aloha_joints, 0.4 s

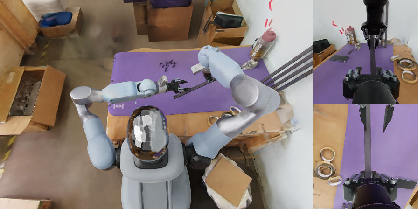R joints -79 -63 39 98 43 -6 -62, 476 -374 212, 15 -28 -95, 96 26 8, 21. L joints -31 -63 63 -106 -86 20 -7, 462 -244 202, 29 -88 -39, -96 -27 -10, 46. Camera -147 -27 1111, 46 -1 -89, -4 -100 -1
[-0.545, -1.104, 1.101, -1.858, -1.496, 0.354, -0.116, 0.44, -1.371, -1.100, 0.679, 1.712, 0.745, -0.108, -1.079, 0.20]

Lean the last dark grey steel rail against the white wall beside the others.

[-0.580, -0.924, 1.088, -1.985, -1.503, 0.371, -0.049, 0.45, -1.311, -1.085, 0.582, 1.704, 0.654, -0.074, -1.100, 0.00]
